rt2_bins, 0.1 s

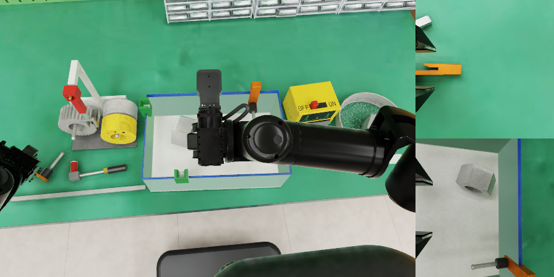R 444 25 200, 37 -2 -93, -8 -100 -1, 58. L 477 546 68, 27 42 -86, 84 -54 0, 43. Camera 151 58 862, 41 -4 -91, -10 -99 0

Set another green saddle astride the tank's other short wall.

0 122 135 128 127 130 128 115 128 128 128 128 128 128 150
